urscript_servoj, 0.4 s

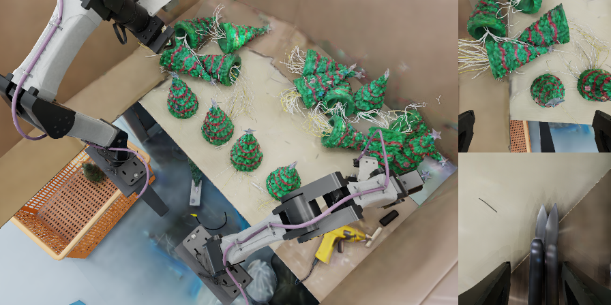R joints -24 130 92 -46 -19 -60, 428 -346 16, 23 25 -94, 60 -80 -7, 39. L joints 13 74 90 -80 5 12, 270 258 312, 46 1 -89, 0 -100 -2, 90. Camera -13 -274 989, 25 26 -93, 71 -70 0
servoj([-0.4253, 2.2703, 1.6138, -0.8081, -0.3255, -1.0431]) # right
rq_move(144) # right
servoj([0.2342, 1.2863, 1.5743, -1.3910, 0.0926, 0.2151]) # left
rq_move(0) # left

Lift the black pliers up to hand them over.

servoj([-0.4222, 2.2779, 1.6182, -0.7991, -0.3286, -1.0294]) # right
rq_move(146) # right
